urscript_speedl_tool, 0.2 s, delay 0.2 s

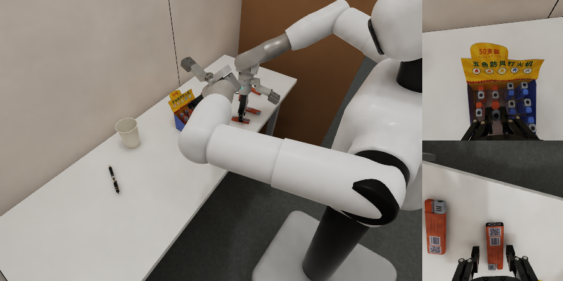R 133 723 806, 0 100 1, -32 1 -95, 39. L -88 615 757, -52 74 44, 64 -1 76, 12. Camera 750, -1 74 67, 100 1 0

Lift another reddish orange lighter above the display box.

speedl(in_tool([0.000, -0.006, 0.011, 0.04, -0.01, -0.03]), a=5) # right
rq_move(255) # right
speedl(in_tool([-0.051, 0.001, 0.064, -0.01, -0.01, -0.01]), a=5) # left
rq_move(255) # left
